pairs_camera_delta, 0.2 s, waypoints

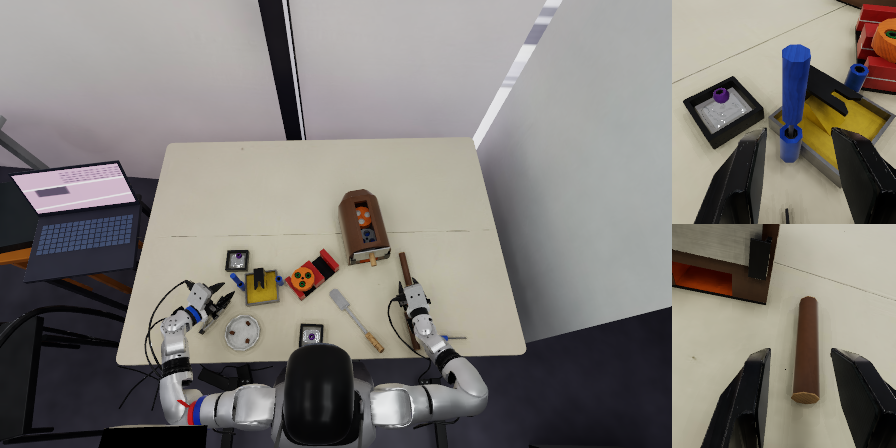R 213 175 1036, -16 -67 72, 95 -30 -8, 35. L -312 186 985, 56 -46 69, 79 54 -28, 37. Camera 1069, 0 -43 -90

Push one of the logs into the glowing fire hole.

R: position x=+16 y=+2 z=+3 rotation rx=-6.0 ry=-5.6 rz=+9.7 grip=+1 | L: position x=+0 y=+0 z=+0 grip=-1
